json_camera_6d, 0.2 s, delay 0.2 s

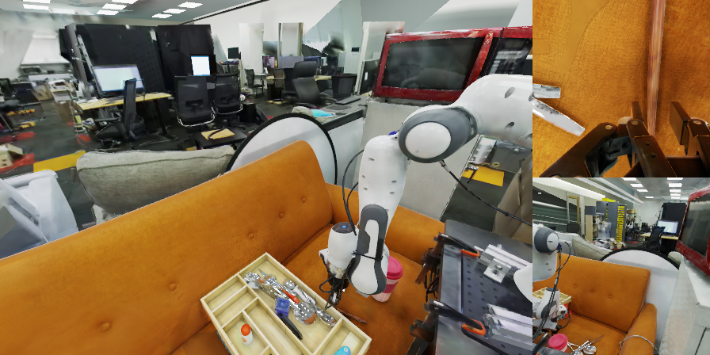R 261 475 805, 4 93 37, -47 34 -81, 31. Camera 907, -3 -87 -50
{"arm": {"position": [0.261, 0.475, 0.805], "rotation": [0.881, 0.147, -0.450, -0.472, 0.344, -0.812], "gripper": 0.031}}

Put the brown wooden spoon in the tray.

{"arm": {"position": [0.255, 0.492, 0.814], "rotation": [0.881, 0.163, -0.445, -0.473, 0.344, -0.811], "gripper": 0.031}}
